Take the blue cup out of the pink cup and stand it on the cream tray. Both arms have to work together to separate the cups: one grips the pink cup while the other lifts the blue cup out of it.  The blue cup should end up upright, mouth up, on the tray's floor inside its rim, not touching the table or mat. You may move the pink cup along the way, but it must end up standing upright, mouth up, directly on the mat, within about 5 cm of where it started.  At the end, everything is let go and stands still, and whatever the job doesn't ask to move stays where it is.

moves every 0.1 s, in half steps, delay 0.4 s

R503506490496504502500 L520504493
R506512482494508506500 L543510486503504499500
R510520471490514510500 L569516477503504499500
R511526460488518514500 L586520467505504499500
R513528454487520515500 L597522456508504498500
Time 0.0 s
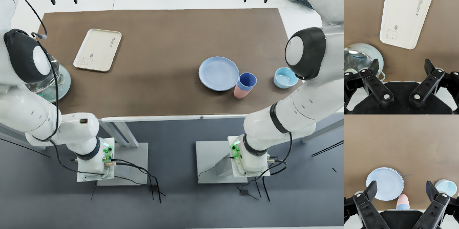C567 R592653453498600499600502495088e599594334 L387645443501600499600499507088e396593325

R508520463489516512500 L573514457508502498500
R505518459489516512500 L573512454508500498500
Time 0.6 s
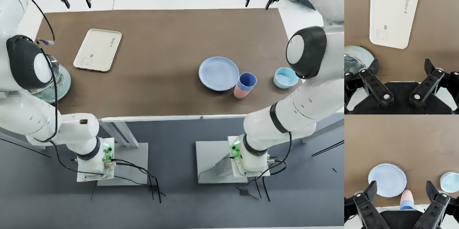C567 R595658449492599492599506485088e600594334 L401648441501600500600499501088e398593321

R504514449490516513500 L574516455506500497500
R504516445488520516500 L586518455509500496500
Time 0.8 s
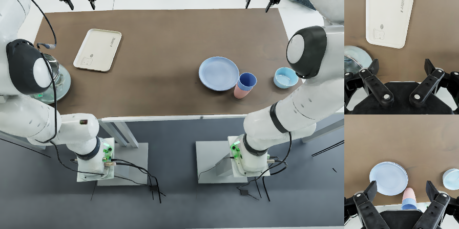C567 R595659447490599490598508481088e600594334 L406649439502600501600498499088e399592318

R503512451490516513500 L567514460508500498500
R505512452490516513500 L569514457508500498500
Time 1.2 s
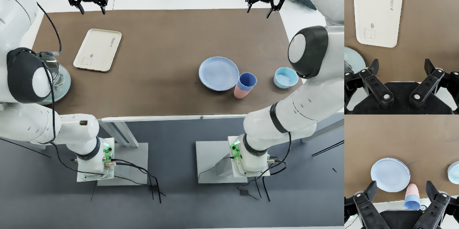C567 R597663443484598486596512473088e601594334 L417651435503600502600498497088e401592314

R502512453492516514500 L565514459506500497500
R503512451492516514500 L569516457506500497492
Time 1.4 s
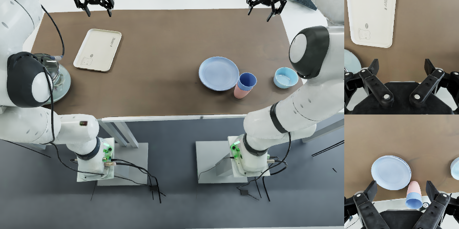C567 R598664441481597483594513469088e601593333 L423653433503600504600498495088e401592312

R501514450492518514500 L571514458506500497492
R501516445488520516500 L583516456509500496492
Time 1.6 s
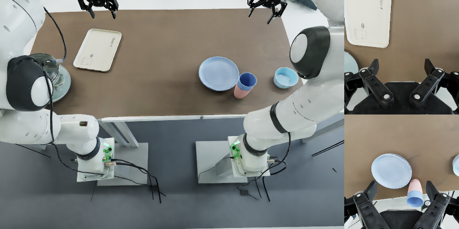C567 R598666439478596482593514465088e602593332 L428654431503600505600497494088e402592310

R501510454492516514500 L564512461506500497500
R502510453492516514500 L566514457508500498495
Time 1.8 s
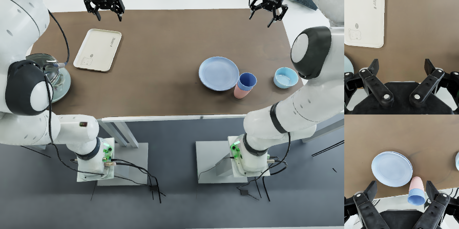C567 R600668436474595480591516461088e602593331 L435655429503600505600497492088e402592309

R502512453489518515500 L569514457507500495495
R501514445488520516500 L579516455509500496500
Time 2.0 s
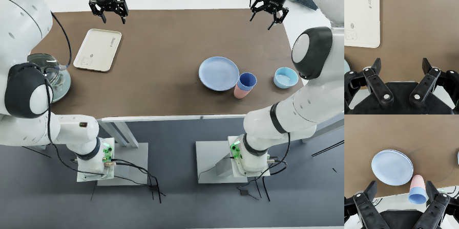C567 R600669434472594479589517458088e602593331 L439656428504600506600497491081e403592308

R501510454492516514500 L561512459507500495500
R501510454492516514500 L563514458506500497500
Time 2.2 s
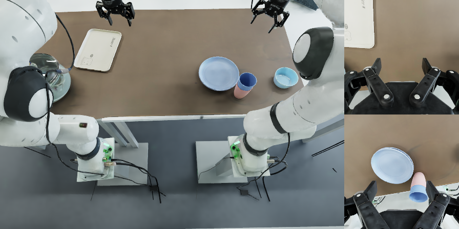C567 R601671432469592477587518454088e603593330 L445658426504600507599497489080e403592307

R499510453492518514500 L566514457507500495500
R499514449489520515500 L579516455509500496500
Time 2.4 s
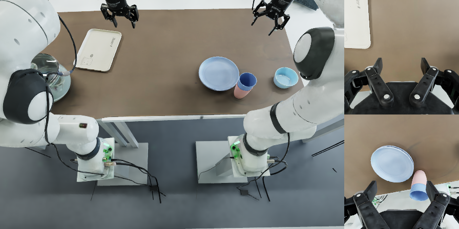C567 R602672430466591476585519450088e603593330 L450659424505600508599496488076e403592306

R498508455492516514500 L561512462506498497500
R498510455492518514500 L564512461506500497492
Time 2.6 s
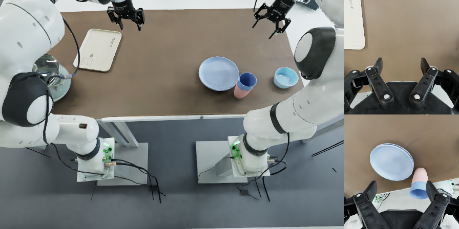C567 R603674427462589475582520446088e604593329 L456660422505599509599496486075e404593305

R499510453491518516500 L566512462506500497492
R499512449488520516500 L578516462507502495492
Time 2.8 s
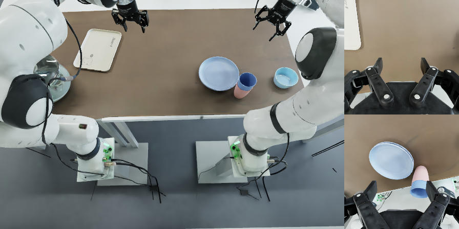C567 R603676425459588474580520443088e604593329 L461661420506599510599496485075e404593305

R499506458492516514500 L561514466505500496500
R499508458492518514500 L566518466505500496500
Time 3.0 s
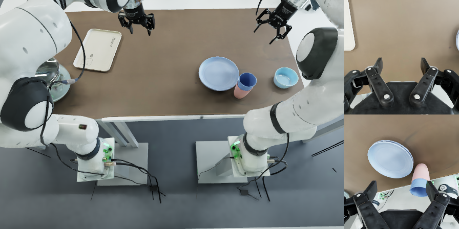C567 R604678422456586473576520439088e604593328 L467662418506599511599496484075e405593304

R497508457492520514500 L572520468505500496500
R498512451489522515500 L586524467505502496500
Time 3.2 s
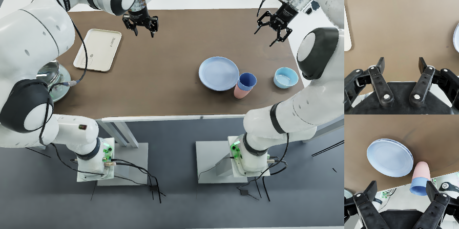C567 R605679421453584473574520436088e605593328 L471663416506599513598496482068e405593304

R496506459493518512500 L569520473
R497506457492518514500 L571522474505500496492
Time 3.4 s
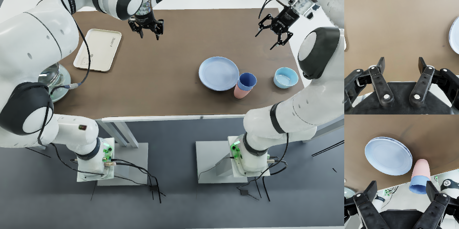C567 R606681418449582472570520432088e605593327 L477664413507599514598496481067e406593304

R497506457492518514500 L573522477505500496492
R499510453490520517500 L584522475506502497492
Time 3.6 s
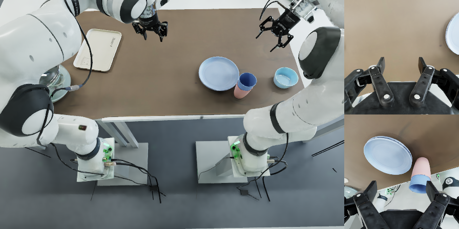C567 R606682416447580472568520429088e606593327 L481665412508599515598495480067e406593304

R497506461494518515500 L567518481
R498506460492518514500 L570518483504502500495
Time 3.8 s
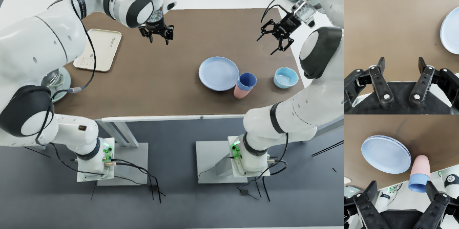C567 R607684414444578472564520426088e606593327 L487666409509598516598495479067e407593304

R496508459492520514500 L574516483504502500495
R498510455491522516500 L589516482505504499495
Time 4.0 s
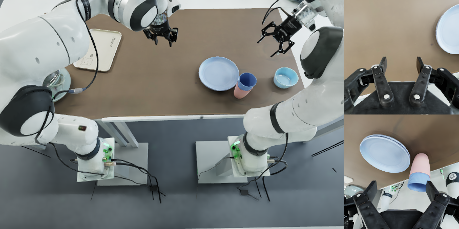C567 R608685412442576472561519423088e606592326 L492667407510598516597494478060e407593305

R496506463492518514500 L574512487
R497506461492518514500 L578512485504502498500
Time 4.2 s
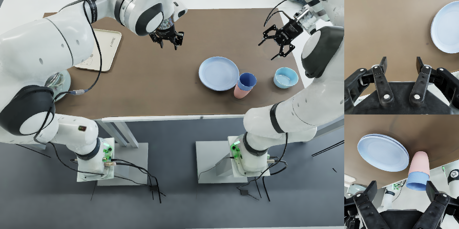C567 R609687409438574473558519421088e607592326 L497669405511598517597493476060e408593306

R497506461492518514500 L581512484505502499500
R498510460491520516500 L592514481505504499500
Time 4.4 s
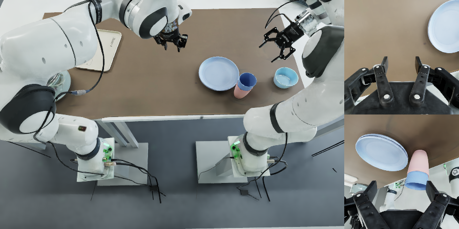C567 R609689406435571473553517417088e607592326 L503671403511598519597494475055e409593308

R496506467494518515500 L576512484
R497508466492518514500 L582512482504502498492
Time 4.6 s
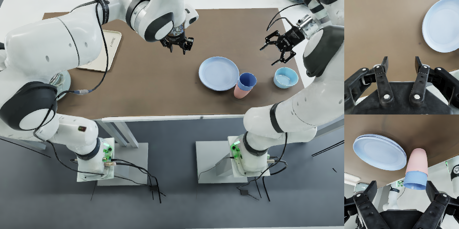C567 R610690404432569474550517415088e608593325 L508672401512597519596494473055e410593310

R497510466491520516500 L584514486504502498492
R496514463488522516500 L596516481505504496492
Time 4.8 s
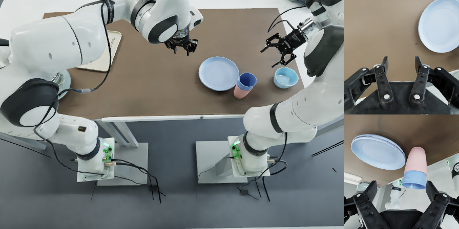C567 R611692402430567475546515413088e608593325 L513673400512597521596494472055e411593313

R495510472492518514500 L579512483
R495514472492518514500 L583514483502502497500
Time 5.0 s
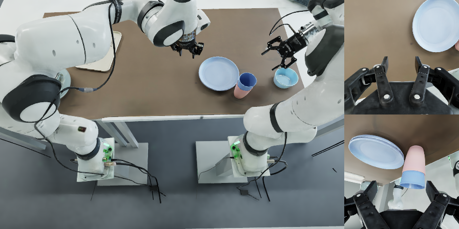C567 R611693400428565476543515411088e609593325 L518674398512597521595494471055e412594315

R495518472491520516500 L585514484504502498500
R497522468488522516500 L597516480504502498500
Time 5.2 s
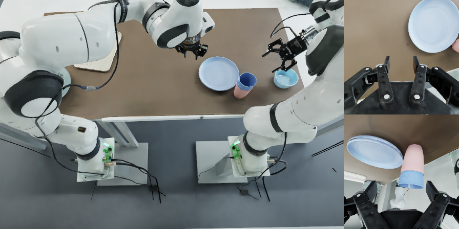C567 R612694397425562477538513409088e609593325 L524675396513597523595495469046e414594320

R496518475492518514500 L582514482
R495520476491518516500 L584516482501502498500
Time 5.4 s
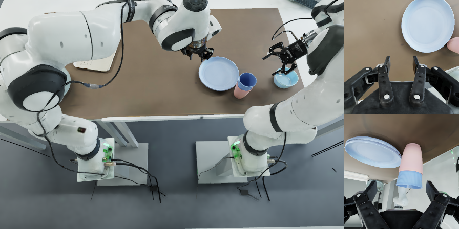C567 R612695395423560478535512407088e609593324 L528676394514596522595494468046e415595323

R494522478489520515500 L585516484503502499500
R493528475488522516500 L592516481504502500500
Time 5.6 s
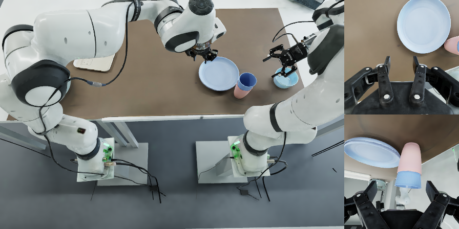C567 R612697393421558480532511406088e610593324 L533677393514596524594494467046e416596327

R495522481492518514500 L573512485
R492524482492518514500 L578514485503502499500
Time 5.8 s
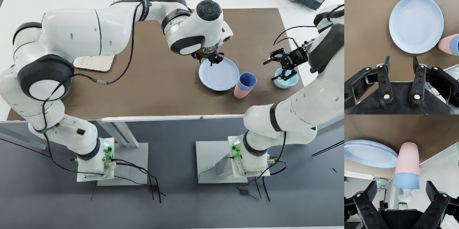C567 R613699391419555482528509404088e611593325 L539679391516596524594494465046e419597331

R491528483492520514500 L581516487504502500500
R489526487492518514500 L575514490
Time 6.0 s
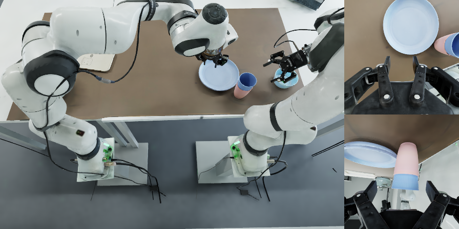C567 R612701389417553483524507403088e611593325 L544680389516595525593493464046e421599335

R487532486493516512500 L577514487504500500500
R488534489495514509500 L572514491
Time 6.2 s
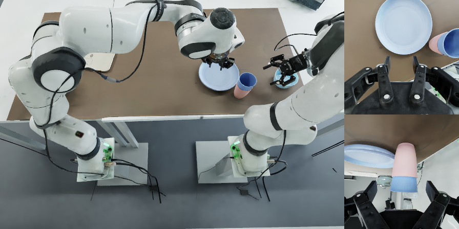C567 R612703387414549485519504402088e612593327 L551681386517595525592493462046e425602339

R487534490497512505500 L566510494505498499500
R490524497500510504500 L547506502504498500500
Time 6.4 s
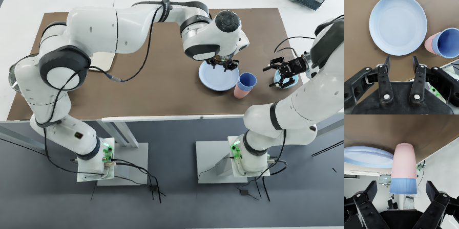C567 R612704386413547487516503401088e613593328 L555682385518595525592493460046e427604340

R489522498502508504500 L540504502506498501500
R489520498505506503500 L535502504506496501500
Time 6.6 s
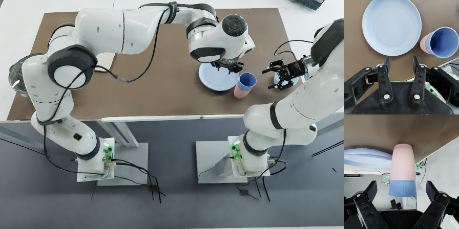C567 R611706384411544488513500401088e614594329 L560683383519595525591493459046e431606342

R489522498506504501500 L534500506506496501500
R489520498506504501500 L533500503506496501500
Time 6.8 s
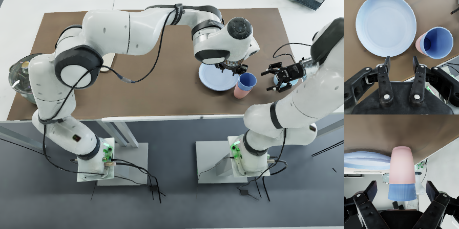C567 R610709383410543489511498401088e614594331 L565685382520595525590493458046e434609344

R490518501506504501500 L528500504506496501500
R489518503506504501500 L527500506504496500500
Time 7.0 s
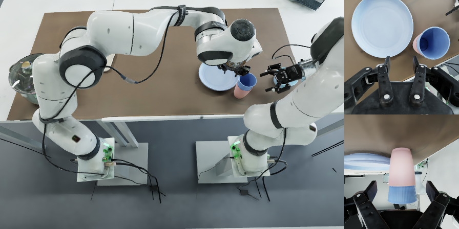C567 R610710383410543489511497401088e614594331 L567685381520595525590493457046e436610344

R489518503506504501500 L525500505504496500500
R486518504505502503500 L525500505506496501500
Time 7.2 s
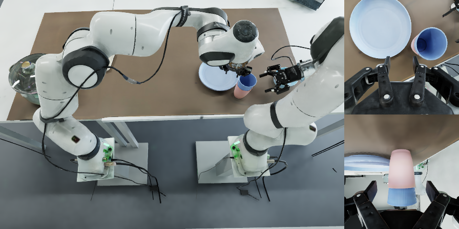C567 R610711383410543489510497401088e615594331 L568685381520595526590493457046e437611345

R486516504505502503500 L521500508506494501500
R488512505506502501500 L517500507506494501500
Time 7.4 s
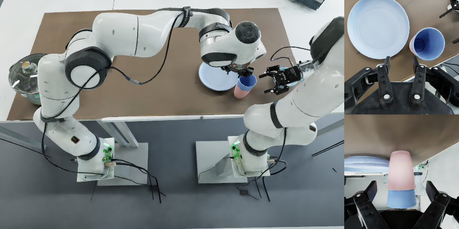C567 R609712382410543490510497401088e615595332 L570686380520595526590493456046e439612345

R491510504506502501500 L513498510504494500500
R493508505506502501500 L507496511504494500500
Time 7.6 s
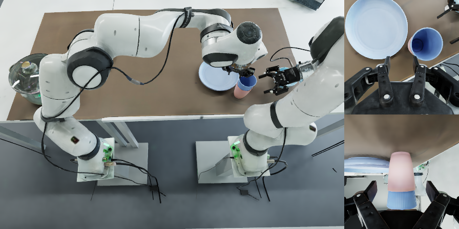C567 R609713382410543490510497400088e615595332 L571686380520595526590493456046e440613345

R493506505506502501500 L507496511504494500500
R493506505506502501500 L506496510506494501500
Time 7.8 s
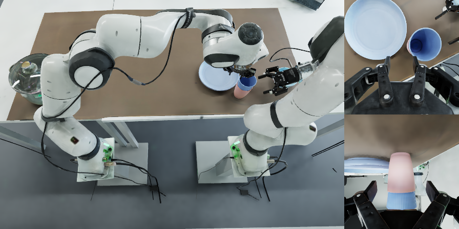C567 R609714382410543490509497400088e615595332 L572686380520595526590493456046e441614345

R493506505506502501500 L506496510506494501500
R493506505506502501500 L506496510506494501500
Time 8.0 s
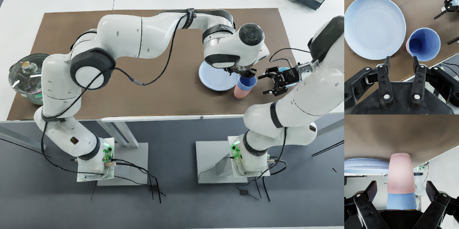C567 R609714382410543490509497400088e615595333 L573686380520595526590493456046e441614345

R493506505506502501500 L506496510504494500500
R493506505 L506496510504494500500
R495504501 L506498506504496500500
R496502502 L506498506
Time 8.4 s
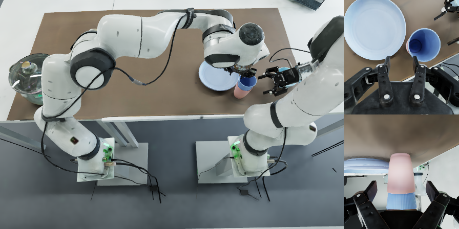C567 R609714382410543491509498400088e615595333 L573686380520594526590493456046e441614345

L506498506
L506498506
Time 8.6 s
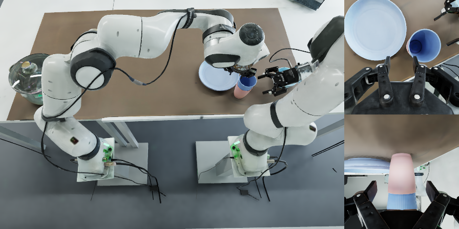C567 R608715383410542492509499400088e615595333 L573686380520594527590493457046e441614345

L503498506
L503498506
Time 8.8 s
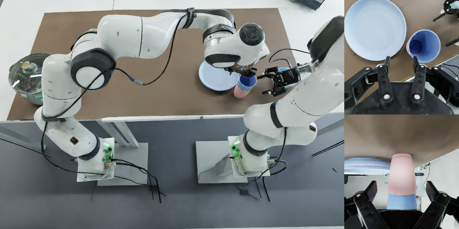C567 R608715383410542492508499400088e615595333 L573686380520594527590493457046e441614345

L503500506
L503500506
L504498505
L504498505
L504498505
R486504496 L514508512
R471510495 L526518519
R448516491 L541542526
R433518489 L549556528
R435514488 L545556526
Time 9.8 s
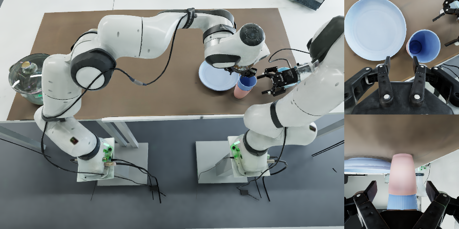C567 R608715383410542492508500400088e615595333 L573686381520594527590494457046e442615345

R440506488 L537556519
R448500491 L529546514
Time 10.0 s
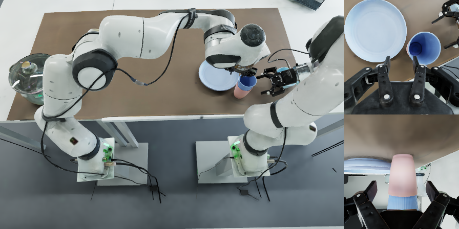C567 R605716383410542492508500400088e615595333 L575687382520594529590494457046e443616346

R453494494 L521536512
R459492495 L517526510
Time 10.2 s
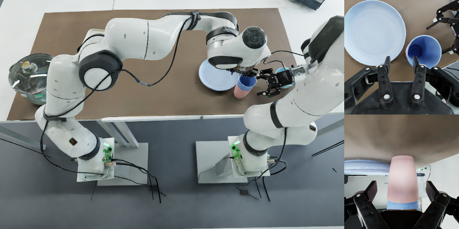C567 R601718382409542492508499400088e614595333 L577691383519594529590495457046e445619347

R468490495 L514516508
R474490497 L512512507
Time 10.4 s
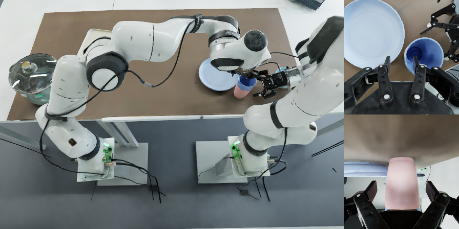C567 R597720382409541491509498400088e613595334 L579696385518594528590495457046e448622348

R476490498 L510512506
R476490498 L510514506
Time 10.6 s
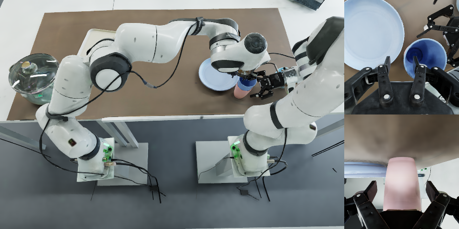C567 R594721381409541491509499400088e613595333 L580700385518594527590495458046e450624349

R476490498 L509516505
R474490497 L509518505
